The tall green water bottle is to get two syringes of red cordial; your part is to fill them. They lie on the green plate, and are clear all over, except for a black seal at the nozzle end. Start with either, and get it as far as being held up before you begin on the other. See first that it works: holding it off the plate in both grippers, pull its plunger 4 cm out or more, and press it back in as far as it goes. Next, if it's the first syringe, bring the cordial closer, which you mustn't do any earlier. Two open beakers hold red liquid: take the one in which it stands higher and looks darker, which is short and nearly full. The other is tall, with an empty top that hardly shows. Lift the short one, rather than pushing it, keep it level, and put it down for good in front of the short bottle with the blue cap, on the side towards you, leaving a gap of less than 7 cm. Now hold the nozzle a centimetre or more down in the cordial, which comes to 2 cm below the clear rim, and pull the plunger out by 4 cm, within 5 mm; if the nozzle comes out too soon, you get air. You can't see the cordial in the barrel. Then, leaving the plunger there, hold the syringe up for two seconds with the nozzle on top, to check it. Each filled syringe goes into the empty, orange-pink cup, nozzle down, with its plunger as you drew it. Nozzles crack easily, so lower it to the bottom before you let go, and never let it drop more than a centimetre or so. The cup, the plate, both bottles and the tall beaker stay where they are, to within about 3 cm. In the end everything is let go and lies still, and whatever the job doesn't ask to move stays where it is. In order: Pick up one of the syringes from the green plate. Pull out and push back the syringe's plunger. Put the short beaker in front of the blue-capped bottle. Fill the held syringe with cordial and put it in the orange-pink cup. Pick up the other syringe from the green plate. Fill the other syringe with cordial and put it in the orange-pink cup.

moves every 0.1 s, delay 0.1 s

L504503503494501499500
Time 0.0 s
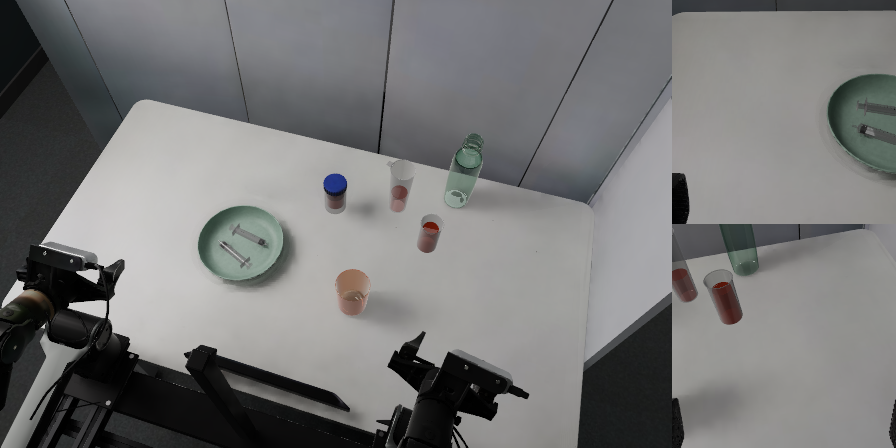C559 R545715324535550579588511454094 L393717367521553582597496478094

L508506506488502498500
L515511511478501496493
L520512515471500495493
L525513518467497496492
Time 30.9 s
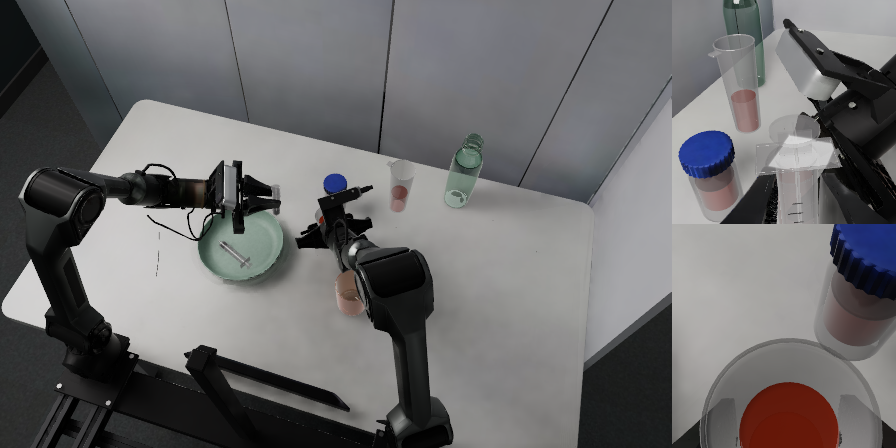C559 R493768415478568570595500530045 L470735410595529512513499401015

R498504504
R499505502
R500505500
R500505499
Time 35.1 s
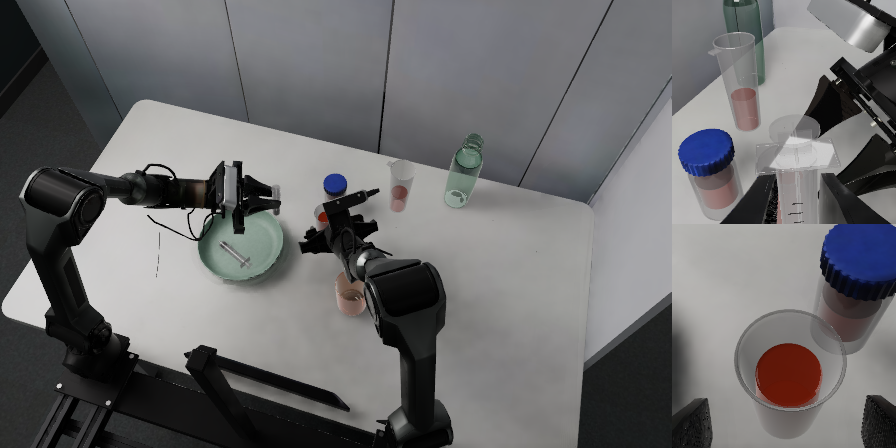C559 R496758409474563573594500533066 L471736410595530512513498401015

R506464496516484508490 L541496511
R502468498514482511487 L548494513
R501469500513481512491 L551494514
R501473500510481512490 L545502513
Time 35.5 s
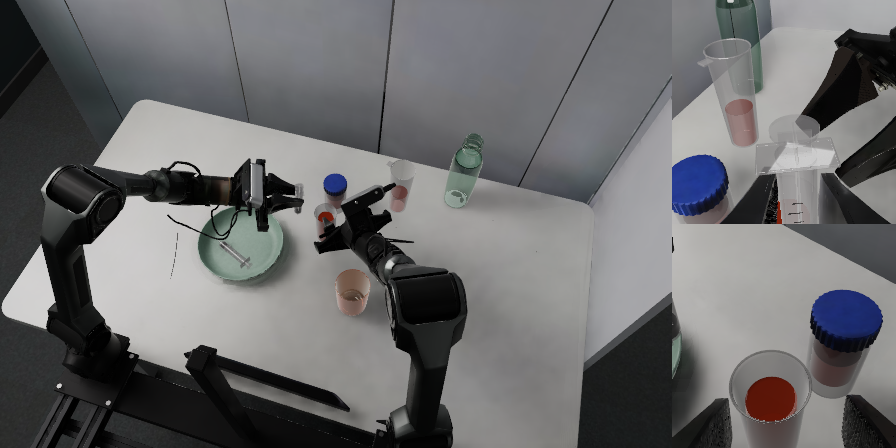C559 R500748409457547577588501548048 L484737413595531511512499401015

R501478500507482511494 L538510511
R500482501505485508494 L523520508
R500485501503487506500 L511525506
R499489500502491504500 L504523503
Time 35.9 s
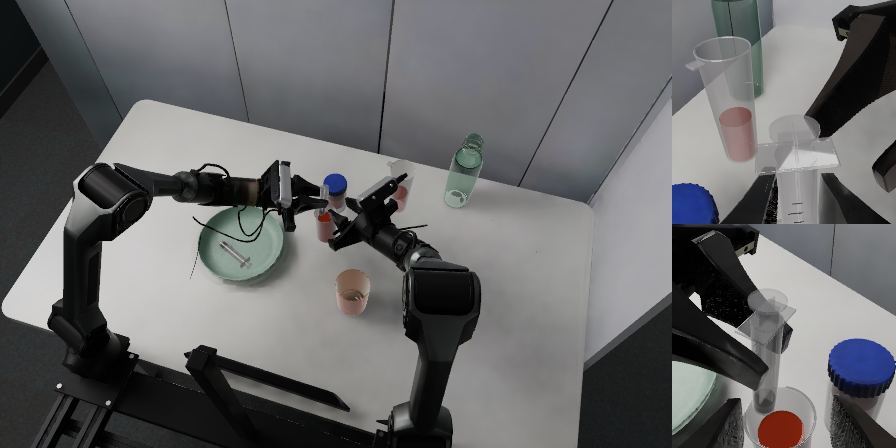C559 R501742409439536571577507563038 L494743415594532511513497401015

R500492500502494503500 L503518502503500497490
R500495500501497502500 L503512500502500497490
R500496501 L502508499501500497490
R500497501 L502504499
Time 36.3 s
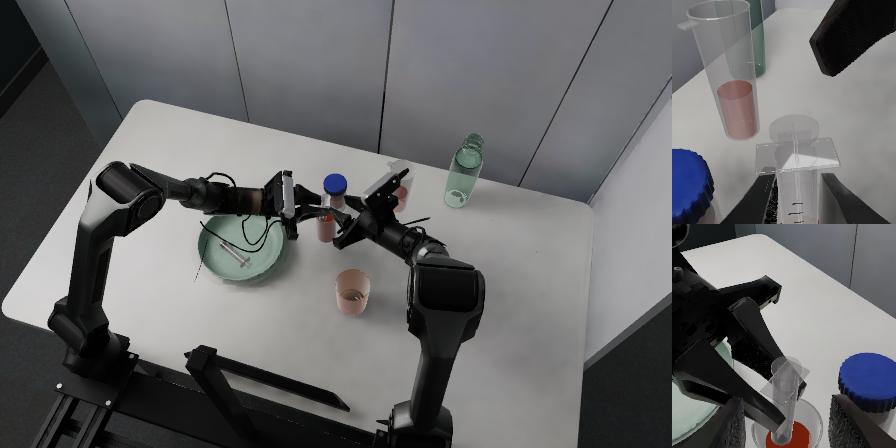C559 R500740409434533567573508568038 L494752416594532512514499401015

R500497501 L502500499501501497490
R500497501 L502497499501501497490
R500497501 L502495499
R500497501 L502494500
